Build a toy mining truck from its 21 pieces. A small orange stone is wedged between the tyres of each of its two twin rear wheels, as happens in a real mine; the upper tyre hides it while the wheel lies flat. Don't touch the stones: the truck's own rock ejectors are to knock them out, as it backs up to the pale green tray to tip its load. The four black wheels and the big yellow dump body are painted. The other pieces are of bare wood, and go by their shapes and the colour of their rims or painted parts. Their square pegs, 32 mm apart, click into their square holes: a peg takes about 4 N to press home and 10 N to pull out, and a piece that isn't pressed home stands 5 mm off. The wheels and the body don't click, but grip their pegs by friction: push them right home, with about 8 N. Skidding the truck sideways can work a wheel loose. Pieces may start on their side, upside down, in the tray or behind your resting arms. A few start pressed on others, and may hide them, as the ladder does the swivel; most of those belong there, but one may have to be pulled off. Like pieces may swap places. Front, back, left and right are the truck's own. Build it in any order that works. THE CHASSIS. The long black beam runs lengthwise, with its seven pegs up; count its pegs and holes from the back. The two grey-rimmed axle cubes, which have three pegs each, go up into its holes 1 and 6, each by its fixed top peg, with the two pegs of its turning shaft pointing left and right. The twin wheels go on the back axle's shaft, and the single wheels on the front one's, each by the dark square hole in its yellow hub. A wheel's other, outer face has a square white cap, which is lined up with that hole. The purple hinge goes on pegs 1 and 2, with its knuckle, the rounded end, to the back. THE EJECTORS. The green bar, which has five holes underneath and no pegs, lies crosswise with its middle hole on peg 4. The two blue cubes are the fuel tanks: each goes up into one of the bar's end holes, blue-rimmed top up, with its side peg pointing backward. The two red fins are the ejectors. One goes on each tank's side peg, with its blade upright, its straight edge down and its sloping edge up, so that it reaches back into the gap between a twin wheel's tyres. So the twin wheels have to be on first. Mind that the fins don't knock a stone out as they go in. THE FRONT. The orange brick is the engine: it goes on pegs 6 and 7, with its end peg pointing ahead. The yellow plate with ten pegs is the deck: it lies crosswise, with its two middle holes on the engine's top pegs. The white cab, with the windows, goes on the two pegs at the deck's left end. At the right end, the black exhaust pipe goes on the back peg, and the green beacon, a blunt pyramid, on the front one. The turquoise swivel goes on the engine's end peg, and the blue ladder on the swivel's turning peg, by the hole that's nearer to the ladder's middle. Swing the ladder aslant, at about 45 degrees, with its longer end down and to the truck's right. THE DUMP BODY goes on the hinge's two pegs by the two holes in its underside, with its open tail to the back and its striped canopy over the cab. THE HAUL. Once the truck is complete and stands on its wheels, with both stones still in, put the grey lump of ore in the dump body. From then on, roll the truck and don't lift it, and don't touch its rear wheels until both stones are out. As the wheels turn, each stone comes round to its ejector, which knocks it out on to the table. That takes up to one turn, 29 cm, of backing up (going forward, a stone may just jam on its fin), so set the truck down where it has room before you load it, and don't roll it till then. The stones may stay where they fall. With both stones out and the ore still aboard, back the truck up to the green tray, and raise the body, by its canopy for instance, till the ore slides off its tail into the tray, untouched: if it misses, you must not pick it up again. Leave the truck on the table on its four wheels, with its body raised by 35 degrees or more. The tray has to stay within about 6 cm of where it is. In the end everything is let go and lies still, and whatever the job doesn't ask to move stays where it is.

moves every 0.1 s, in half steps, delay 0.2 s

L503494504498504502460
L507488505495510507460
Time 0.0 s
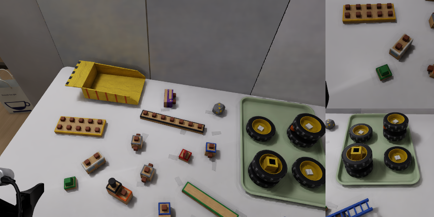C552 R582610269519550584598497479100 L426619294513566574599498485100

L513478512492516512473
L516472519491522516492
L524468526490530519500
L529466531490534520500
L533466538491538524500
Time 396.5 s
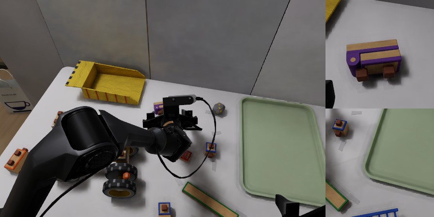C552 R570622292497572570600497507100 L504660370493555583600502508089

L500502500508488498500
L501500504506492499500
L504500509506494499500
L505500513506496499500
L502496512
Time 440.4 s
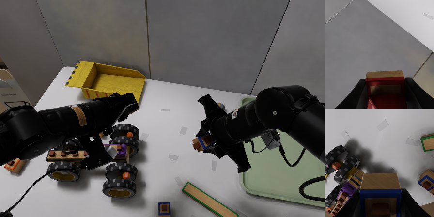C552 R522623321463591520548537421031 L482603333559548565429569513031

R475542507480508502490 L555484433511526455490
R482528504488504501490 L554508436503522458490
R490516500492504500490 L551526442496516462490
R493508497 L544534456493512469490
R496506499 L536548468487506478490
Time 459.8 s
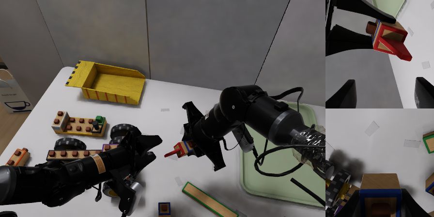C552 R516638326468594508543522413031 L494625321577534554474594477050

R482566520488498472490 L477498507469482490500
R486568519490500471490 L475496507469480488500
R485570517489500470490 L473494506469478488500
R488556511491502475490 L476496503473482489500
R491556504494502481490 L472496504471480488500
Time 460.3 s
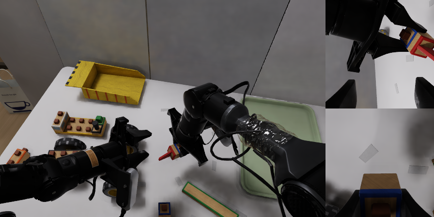C552 R512653333488599500548506412031 L489624323571541557486588454050

R493558504497502484490 L466494505467476487500
R492556502498500490490 L462494506464472485500
R492552500499500494490 L462494504464470485500
R492538500 L460496502464470483500
R491528498 L459494500462468484500
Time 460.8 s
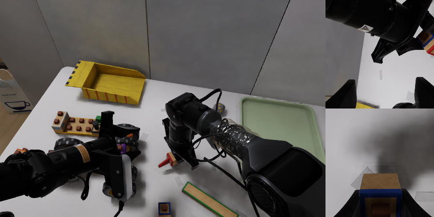C552 R512666334500600496548497412031 L483623325565547560502578437050

R494518493 L457494499461468482500
R494510491 L456494497463468481500
R496506491 L458496493463466481500
R496504493 L458496493465466481500
R496504491 L457496491465464481500
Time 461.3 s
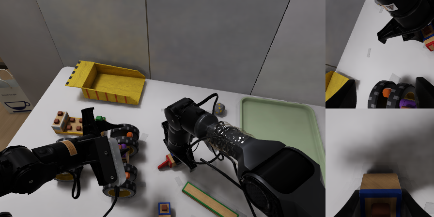C552 R512670335500600497547498412031 L475623325558553562522562425050

R496504491 L455496489468464482500
R496504491 L455496489468464482500
R496504491 L452496488470464484500
R496506491 L454496485470464482500
R496504493 L454498483472464481500
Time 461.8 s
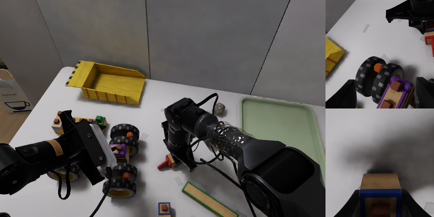C552 R512670335500600497547498412031 L465622324549561562551538423050

R497504496 L455498483472464483500
R499502496 L459498480474466483500
L470498484481474488500
L475500487484478491500
L477500487486480493500
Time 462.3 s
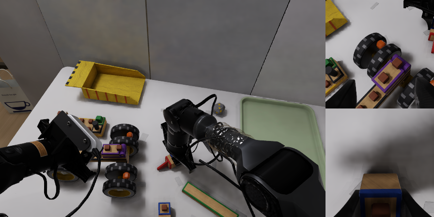C552 R511671334500600497547497412031 L457621321541567562572518433050

L477498488488482492500
L477498488488484492500
L479498488490484492500
L485498487490486492500
L487498486491488494500
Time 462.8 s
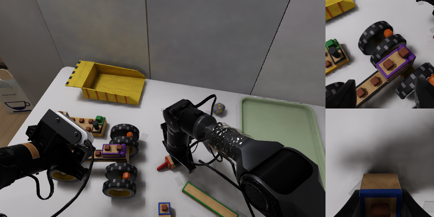C552 R511671334500600497547497412031 L453622319536570562581509442050

L487498488491488494500
L490498490493492497500
L492498493496496499500
L495498495
L497498495
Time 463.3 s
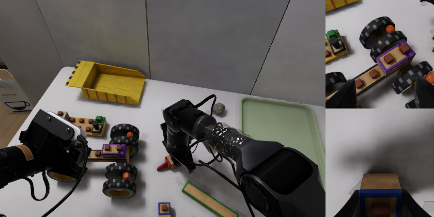C552 R511671334500600497547497412031 L451621318535571561585503447050

L499498494
L501498494
L499498494
L499498494
L499498494
L501498494
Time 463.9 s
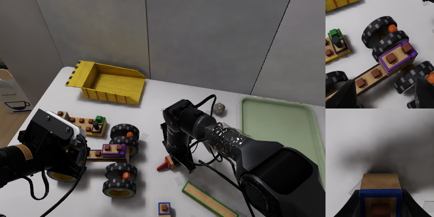C552 R511671334500600497547497412031 L450621318534571561585504448050

L501498494
L501498494
L499498494
L499498496
R498500500 L499498496
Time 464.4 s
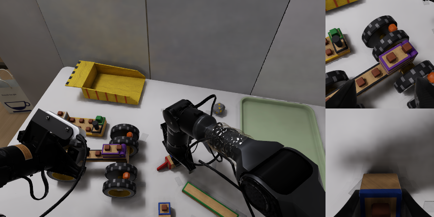C552 R511671334500600497547497412031 L450621318534571561585504448050

R498500500500500500521 L499498496
R498500500500500500521 L501498496
R500500502500500500517 L501500496
L501500496
L499498496
L499500496
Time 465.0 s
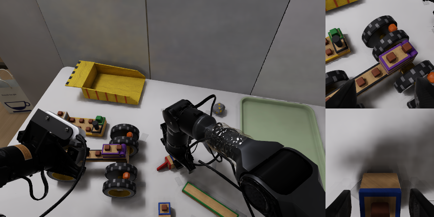C552 R511671334500600497547497412050 L450621318534571561585504448050

L501500496
L501500496
L501500496
hold
hold
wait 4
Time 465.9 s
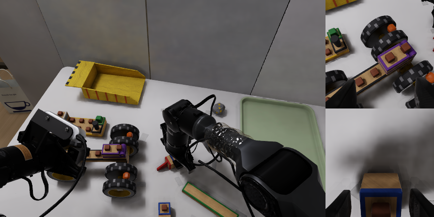C552 R511671334500600497547497412050 L450621318535571561585503448050

hold
hold
hold
R500486500 L507498503498504502507
R500470498 L515498505497510507507
R506444499502496500500 L524496509497520513500
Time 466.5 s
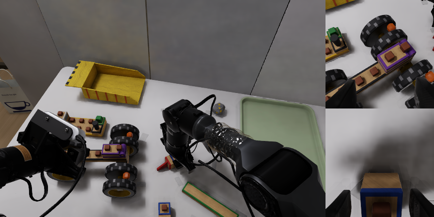C552 R511671334500600497547497412050 L450621317535571561585503448052

R512420498504492501500 L533496511495524517500
R508430500504494501500 L526500507497520513500
R521430502509488502500 L528502506495518513500
R535428501511482504500 L530504508494522518500
R544424497513476505500 L535502509494524518500
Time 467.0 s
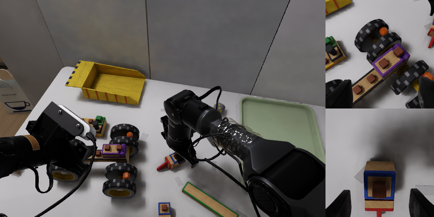C552 R512661334500600498550498413050 L455619319536574556579508439057

R552424495517474505500 L537504509494526520500
R554428493519474504500 L539506508494528520500
R553430491519474502500 L540506508494528520500
R554432486521472502500 L541508510496528519500
R557432482523472501500 L542510507494528520500
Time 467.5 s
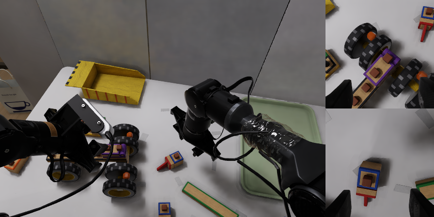C552 R521647333497600506562507422050 L462618321535580548566515426057

R557436482522472499500 L542512507494528520500
R557440478522472499500 L544516505494528520500
R559444471522472497500 L546520505494530520500
R555450470522474497500 L542516503495528517500
R555454468523472495500 L544520503496530519500
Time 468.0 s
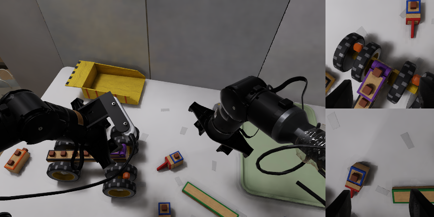C552 R532633329494598519575517436050 L471619324533586538549519415057

R558456463525472493500 L547522502496532519500
R550462467523474493500 L543522501495528517500
R551464463525474491500 L545526499496530519500
R554468456527472490500 L549528498494532520500
R547474461523476491500 L540526498495528517500
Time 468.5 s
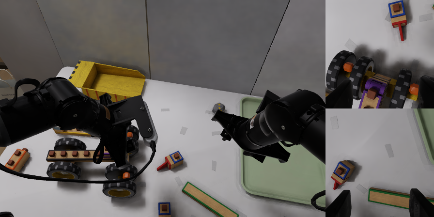C552 R544624322493595531586522454050 L480621325530591530528521406057

R546478458524474489500 L542530495496530519500
R549480451526472486500 L549536492494534520500
R541486461522478489500 L539532492495528517500
R542490456523478485500 L543536491495532517500
R545494450527474482500 L549540488494536520500
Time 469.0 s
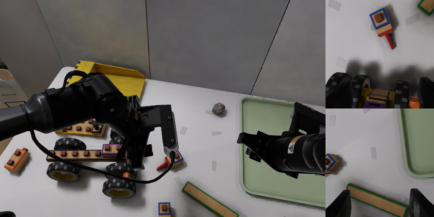C552 R554619312493590543594521473050 L491626325525595521506521402057

R533496462522480487500 L537534490495528515500
R533502462523478485500 L540540485495530517500
R534506456525478482500 L545546482494534520500
R534510450526476480500 L556556474492542522500
R529514453526478478500 L555564470493544524500
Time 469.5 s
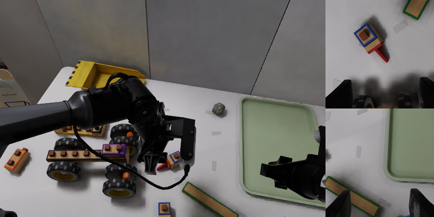C552 R563619303495584555599513489050 L500632323519597515484518403057

R521514465523482481500 L551564469492542522500
R517514472519484484500 L544562468492540522500
R511506485514490489500 L526544478495528515500
R508506490512492491500 L518538480495524513500
R505504493511494496500 L517536482495522513500
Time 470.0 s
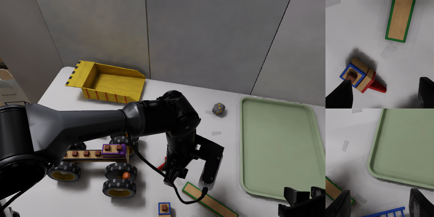C552 R568621294497576565600501503050 L513643318509599507457510411057

R505504493509494496500 L515534483494520511500
R500502498508494498500 L509534484496516509500
R496500501506496501500 L506532489498512509500
R495498503 L504530491497510507500
R495498503 L505526493497510505500
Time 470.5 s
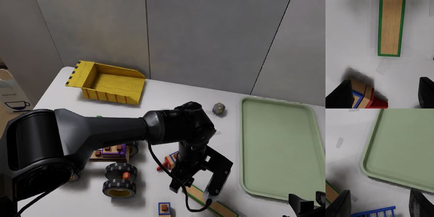C552 R570622292499573568600496507050 L517648316504600504446506416057

R496498503 L503522493497508505500
R496498503 L503522495499506504500
R494498501 L503524495498506502500
R494498501 L501526496498506502500
R495498503 L500522498
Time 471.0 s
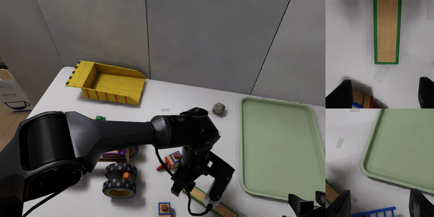C552 R570622292498573568600495507050 L518651314502600503442504418057

R496498503 L498518498
R496500503 L497514496
R496500503 L495512497
R494498501 L495512497
R494498501 L495512497
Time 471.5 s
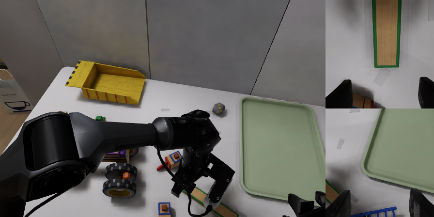C552 R570622292498573568600496507050 L518653314502600503441503419057

R495498503 L495512497
R496498503 L495512497
R496498503 L495512497
R496498503 L498510498
R494498501 L498506498
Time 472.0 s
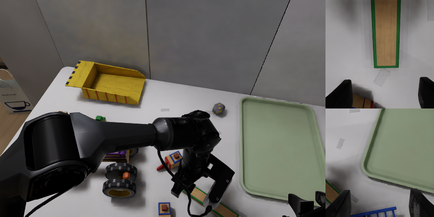C552 R570622292498573568600496507050 L518653314501600503441503420057

R494498501
R495498503
R496500503
R496498503 L500516500
R494498501 L502530500
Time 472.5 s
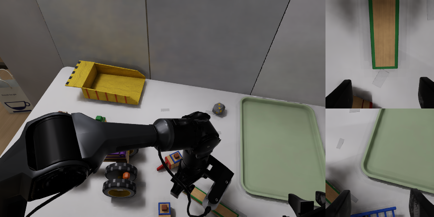C552 R570622292498573569600496507050 L518654314501600503440502420057

R494498501 L502544498
R495498503 L502552498
R496500503 L502552498500498500500
R496498503 L502548500
R494498501 L502538500
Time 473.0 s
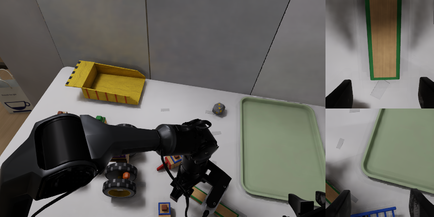C552 R570622292498573569600496507050 L518661314500600502440502420057

R495498503 L502532500
R495498503 L502524500
R496498503 L500520500
R496498503 L500512500
R494498501 L500506500
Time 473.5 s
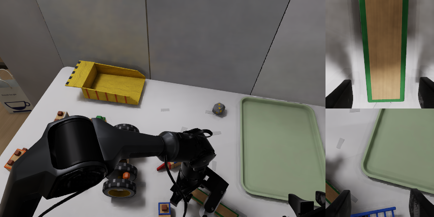C552 R570622292498573569600496507050 L518669314500600502440502420057

R495498503 L500502500500498500460
R495498503 L500502500500498500460
R494498501 L500502500500498500460
R494498501 L500502500500498500470
R496500503 L498502500500498500470
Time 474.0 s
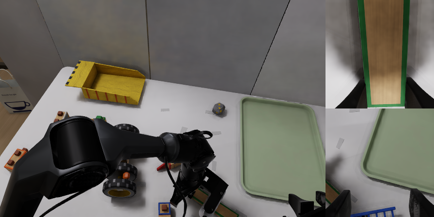C552 R570622292498573569600495507050 L518670314501600503440502420031

R496500503 L500502500500498500470
R494498501 L498492500
R495498503 L498482500
R494498501 L498466500
R495498503 L498452500
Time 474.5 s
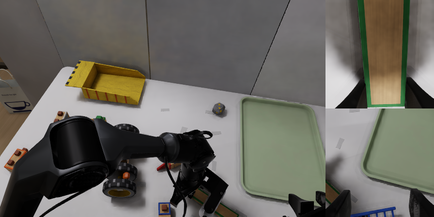C552 R570622292498573569600496507050 L518670314501600503440502420031

R496498503 L500444500500498500490
R496498503 L502444502
R494498501 L505458503
R494498501 L504470501
R495498503 L504478501
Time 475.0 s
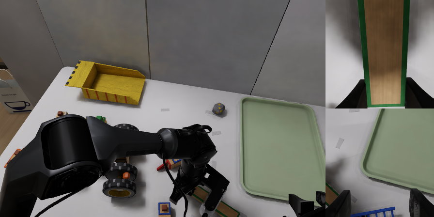C552 R570622292498573569600495507050 L517664313500600502440501420031

R495498503 L504482501
R495498503 L504482501
R494498501 L505482503
R494498501 L505482503
R495498503 L505482503
R495498503 L504482501
R494498501 L505482503
R495498503 L504484501
R495498503 L504486501
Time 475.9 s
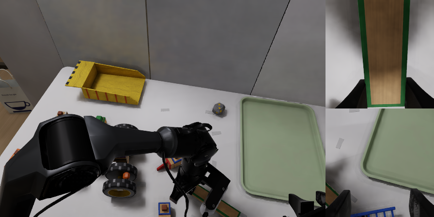C552 R570622292498573569600495507050 L517663313499600502440501420031

R496498503 L502488502
R496498503 L502488502
R494500501 L502488502
R495498503 L502488502
R495498503 L502488502
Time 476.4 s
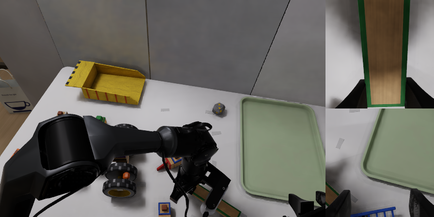C552 R570622292498573569600496507050 L518663314500600502440502420031

R496498503 L502488502
R495498503 L502488502
R494498501 L502490502
R494498501 L502494502
R495498503
R495498503
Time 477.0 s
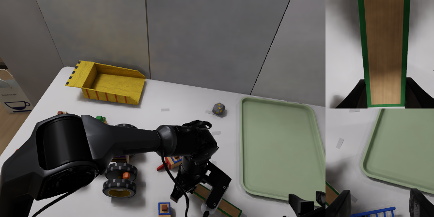C552 R570622292498573569600495507050 L518661314500600502440502420031

R496498503
R496498503 L498490509500506500490
R495498503 L495480517500510500490
R494498501 L492474532500520500490
R494498501 L489472543500528500490
R495498503 L483470555500536500490
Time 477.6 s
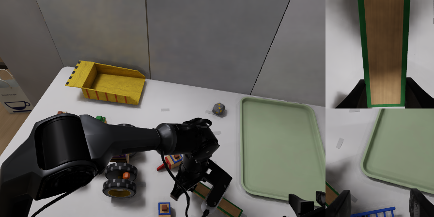C552 R570622292498573569600495507050 L518659315500600503438502422031

R496498503 L478468560500540500490
R496498503 L476468560500542500490
R494498501 L477472554498538500490
R495498503 L483482534498528502490
R495498503 L483486528498524500490
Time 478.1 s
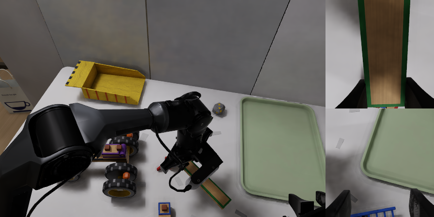C552 R570622292498573569600495507050 L515653327502600503421503439031

R494498501 L485490526498520500490
R494498501 L488494521498518500490
R495498503 L490504519498514500490
R494498501 L491514514498510500490
R494498501 L494520509498508500490
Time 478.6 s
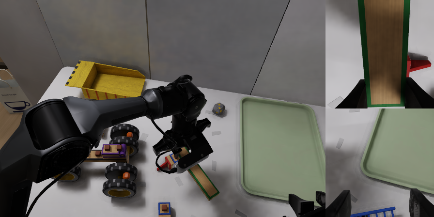C552 R570622292498573569600495507050 L513649333502600503413503451031

R494498501 L496524509498506500490
R496498503 L497524507
R496500503 L495528505
R494498501 L495532503
R495498503 L494532501
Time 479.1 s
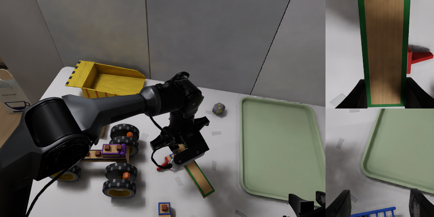C552 R570622292498573569600496507050 L512649335502600503411503455031

R495498503 L494528499
R494498501 L496524499
R494498501 L496520499
R495498503 L496520499
R496498503 L496520499
